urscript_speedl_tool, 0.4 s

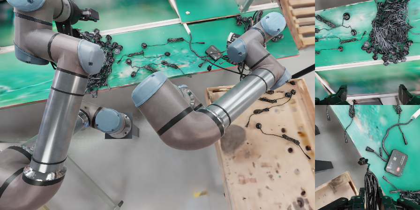R 388 768 438, -2 99 14, 38 -12 92, 23. L -289 543 480, 1 85 53, -100 2 -1, 88. Camera 986, 0 97 23, 100 0 0

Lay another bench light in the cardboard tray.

speedl(in_tool([-0.228, -0.155, 0.038, 0.08, -0.05, 0.09]), a=5) # right
rq_move(255) # right
speedl(in_tool([0.000, 0.000, 0.000, 0.00, 0.00, 0.00]), a=5) # left
rq_move(0) # left
